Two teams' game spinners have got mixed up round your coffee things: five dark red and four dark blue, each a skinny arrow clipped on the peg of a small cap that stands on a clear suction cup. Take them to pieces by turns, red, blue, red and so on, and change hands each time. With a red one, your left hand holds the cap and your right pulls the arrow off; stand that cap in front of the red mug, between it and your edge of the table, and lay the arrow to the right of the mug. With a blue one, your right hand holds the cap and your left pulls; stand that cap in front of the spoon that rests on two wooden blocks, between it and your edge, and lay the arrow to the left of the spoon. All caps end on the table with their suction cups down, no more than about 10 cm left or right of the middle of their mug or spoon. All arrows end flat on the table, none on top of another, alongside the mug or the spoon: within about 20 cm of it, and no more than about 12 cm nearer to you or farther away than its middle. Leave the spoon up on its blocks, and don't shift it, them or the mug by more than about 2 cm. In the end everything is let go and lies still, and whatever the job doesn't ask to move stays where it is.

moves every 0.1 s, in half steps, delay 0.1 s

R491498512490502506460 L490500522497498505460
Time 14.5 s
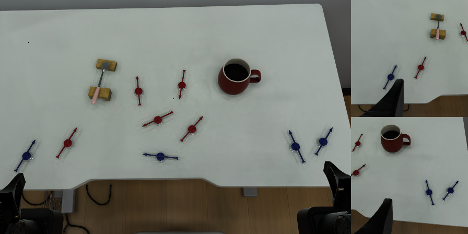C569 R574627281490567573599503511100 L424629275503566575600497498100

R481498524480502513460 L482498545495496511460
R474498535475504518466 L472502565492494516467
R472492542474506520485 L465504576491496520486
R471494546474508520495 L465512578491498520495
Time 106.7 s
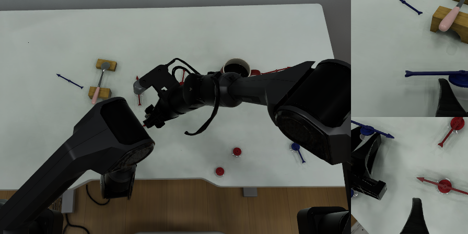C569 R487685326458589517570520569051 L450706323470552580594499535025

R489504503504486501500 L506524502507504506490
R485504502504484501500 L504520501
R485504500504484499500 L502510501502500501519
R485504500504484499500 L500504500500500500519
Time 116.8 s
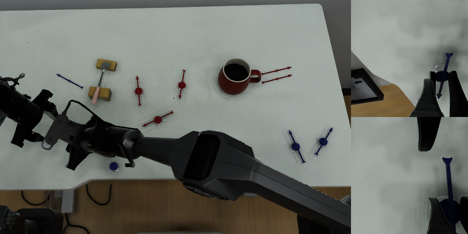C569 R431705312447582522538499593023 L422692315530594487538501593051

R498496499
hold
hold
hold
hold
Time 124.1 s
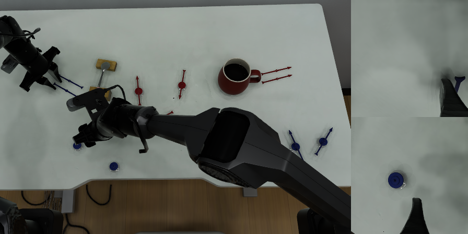C569 R449697317462591516584527548051 L411712358522597487551500586020

R558500515473546493500 L496462509506498502500
R557500513473546493500 L500442506513506507500
R559502513473546493500 L505428503518512511500
R559502513475548493500 L521432497520522511531
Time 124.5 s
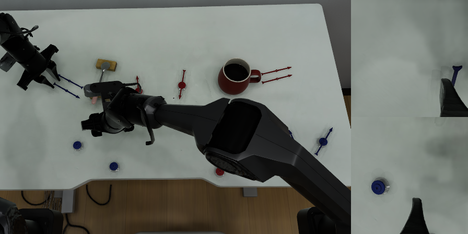C569 R456696320468594513593529521051 L411707358520597488552500585020

R559502511475548493500 L534442490520528511531
R559500511475548493500 L548462482516532510518
R557500511475548493500 L556474477514534510500
R557500511475548493500 L558484476514536510500
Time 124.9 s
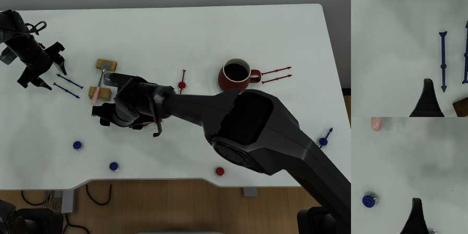C569 R465694323473596509595528489051 L419699354512599494566497575051

R558500509475548493500 L558488476514536508500
R560500510477548494500 L558488476514536508500
R558500509477546492500 L558488476514538508500
R558500509477546492500 L559488479515538506500
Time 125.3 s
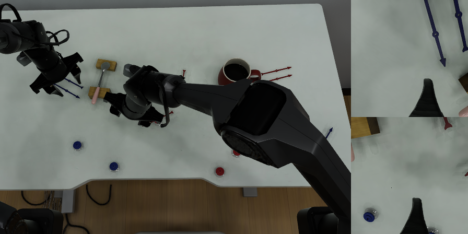C569 R471693326476597506590525465051 L428698348508600497579496561051

R558500507475548491500 L559488479517538505500
R558500507475548493500 L559488479517538505500
R558500507477548494500 L558488478517538505500
R556502507477548492500 L559490480516540502500
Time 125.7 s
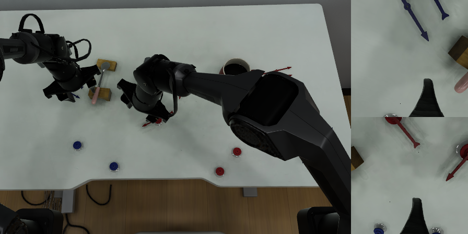C569 R478691329479598502578518441051 L438697343505600502591495542051

R555502504477548492500 L559490480516540502500
R542504499481534493500 L538490489512526501500
R538508498483530493500 L534490490513524499500
R534510497483528493500 L533490492513522499500
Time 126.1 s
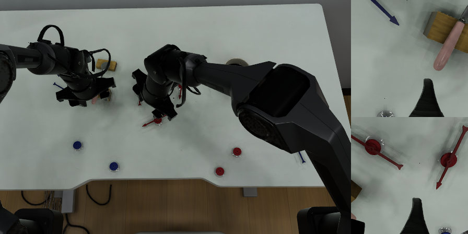C569 R485690331481598498562511422051 L447696338504600507597494522051

R534512497483528493500 L536490491513524499500
R528512495487522494500 L526490496510516501500
R522518494489516493500 L521490499509514498500
R520522493489510493500 L518490501509512498500
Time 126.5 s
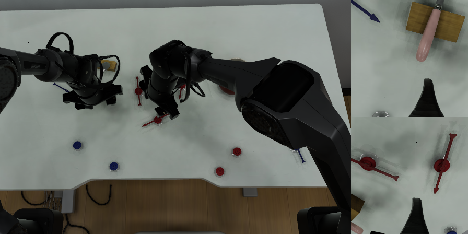C569 R487691332481598496553507415051 L451696336505599510599494512051

R521526491489508493500 L519492499509512498500
R520528493489508493500 L519492499509510498500
R518526494491508494500 L519492499509510498500
R518526494491508494500 L518490501509510498500
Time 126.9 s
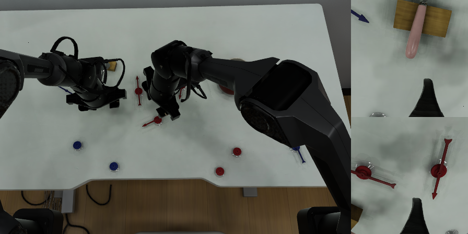C569 R489693332483598494549504413051 L454696334506599513600493506051

R516524496491508494500 L516490500506510500500
R516520496493506496500 L512492503506508500500
R514516493493504496500 L507492506504504499500
R512512493495502497500 L502492507
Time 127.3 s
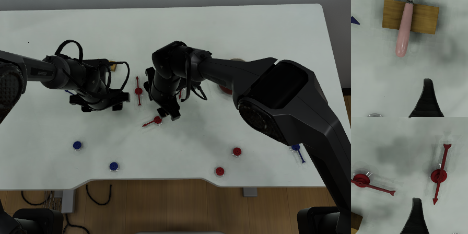C569 R489694332483598493547502412051 L456696333507599514600493501051

R513512491495502497500 L502492507
R513512491495502497500 L502492507
R513512491495502497500 L502492507
R510512492495502497500 L502494507
R510512492495500497500 L501496504
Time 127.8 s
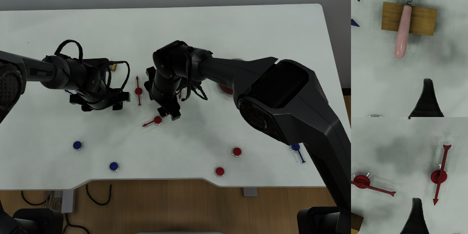C569 R490695332483598492546501411051 L456695334507599515600493500051

R508508492
R503504495
hold
hold
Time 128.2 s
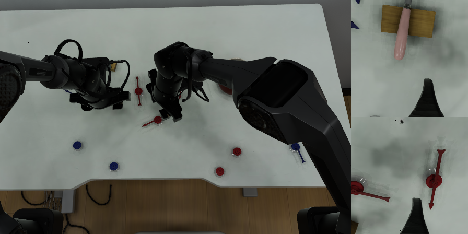C569 R491696331484598491546499411051 L456695334507599516600493500051

hold
R513518506501500498477
R526538511501500498477
R529554514500500500488
R526562517
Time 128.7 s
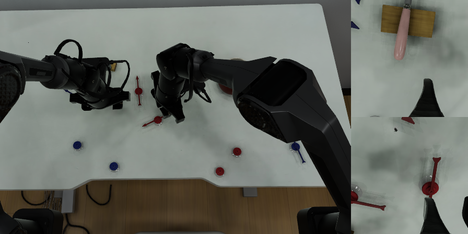C569 R495701331486598489545496411029 L456695334507599516600493500051

R514554516
R505544514
R499530512
R497522512
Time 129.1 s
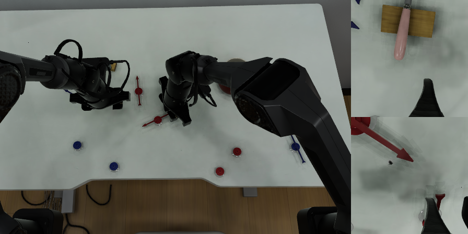C569 R497708332486598488545495411029 L456695334507599516600493500051

R494510513505500503500
R492502514505500503500
R492496514505500503471 L522498487504514499500
R492496514505500503471 L544498476511528499500
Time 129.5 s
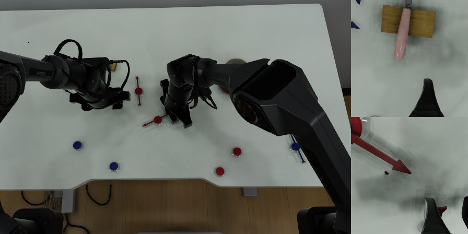C569 R498711332487598487545495411015 L457695334507598516600493499051

R492496514505500503485 L565496465515540498500
R492496514505498503492 L572496463518546496500
R493472511505500503492 L574494462518548496500
R498448506504500501492 L574494464518546494500
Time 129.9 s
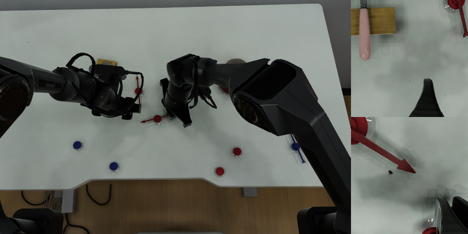C569 R497711333486598489545496411009 L467694328514597522597492476051

R514432493502502501492 L576494462517546492500
R529426483502506501492 L576494462517546492500
R556448467499506498492 L577494460519546491500
R570470461499508498492 L577494460519546491500
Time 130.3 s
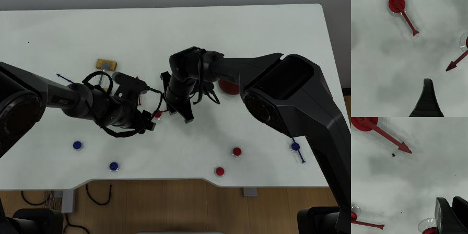C569 R501700331485598490544498410009 L479693322524593526587491451051

R575488460501508498492 L577494460519544491500
R575496460500508500492 L577494458520542489500
R573498459502506501492 L578494456518542488500
R573498459502506501492 L576498454518542488500
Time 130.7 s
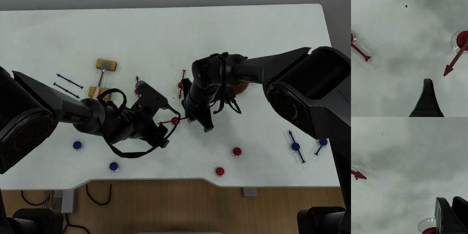C569 R512699325486598490540497408009 L490691317536589529573493432051

R573498459502506501492 L577500452516540488500
R575498460501506502492 L575504450516542486500
R575498460501506502492 L575504450516542486500
R572498461502506501492 L575504452516540486500
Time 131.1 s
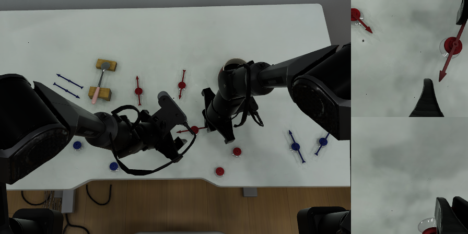C569 R524698318485598491536497407009 L503690310550582528556495417051

R548498474 L551506462511528490500
R542504476 L547506469509524490500
R539508477502502501492 L548506475509522490500
R540510475 L550506476509522488500
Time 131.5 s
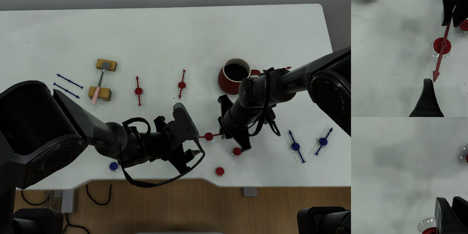C569 R533699313484598492534497406009 L511690305559577525542497409051

R532506482500504500492 L544504481509518490500
R523510485 L536510489506514493500
R515512490 L533514494503510495500
R513514489 L528516497501508496500
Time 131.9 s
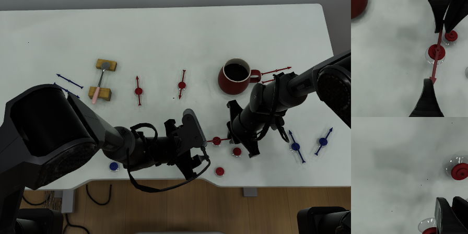C569 R537700311484598493532498405009 L517690303564573523534499406051

R514518487 L526516496501506496500
R514520485 L524514496501506498500
R515520483 L524514494501506498500
R515518483498502499492 L524514494501506498500
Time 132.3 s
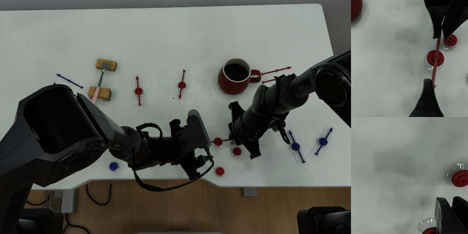C569 R539703311483598493532499405009 L519692303566572522532500405051

R512514487 L518512494
R509508488 L514510495
R507506487 L510506494
R507504487 L510506494
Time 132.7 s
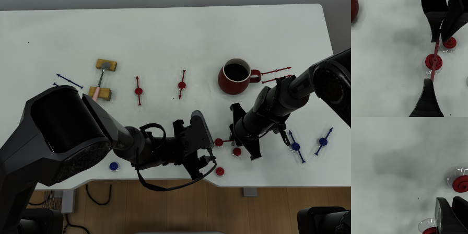C569 R539704311482598494530500405009 L521693303566572521531500405051

R507504487 L510506494
R507504487 L510506494
R506504491 L507504496
R503502495 L504502499
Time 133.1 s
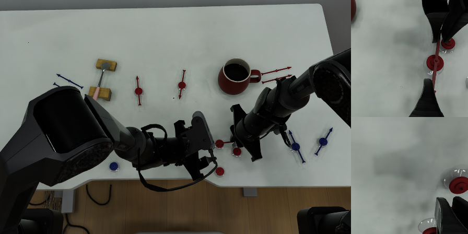C569 R540704310483598494531499405009 L522694302567572521530500405051

hold
hold
hold
hold
L509514513500512500490
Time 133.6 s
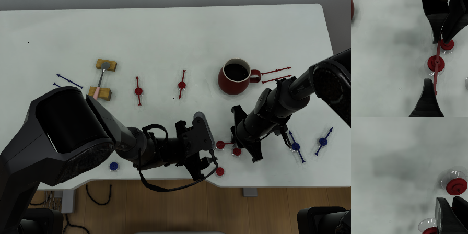C569 R540705309483598493531499405009 L522694302567572520529500404051

L520526526502526501490
L529538530502530501495
L528542526499526502500
L517534515499518504500
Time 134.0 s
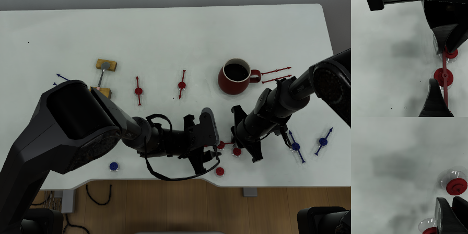C569 R540705309483598493531499405009 L527698306570570512516500401042

L514530508499508504500
L513528507
L509522506
L507518504
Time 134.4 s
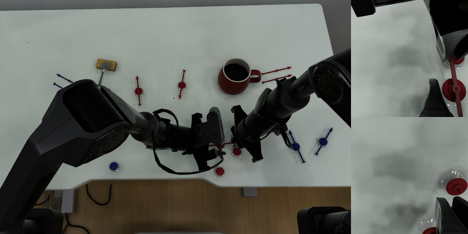C569 R540705309483598493531499405009 L531703307571570507510500400042

L507514504
L503512505
L499508504
L495506503
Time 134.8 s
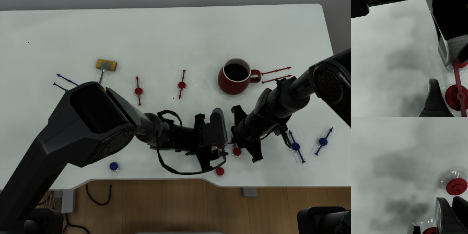C569 R540705309483598493531499405009 L532704307571570507509500400042

L495504503
L495504503
L495504503
L497502503499498502470
L498502501499498502470
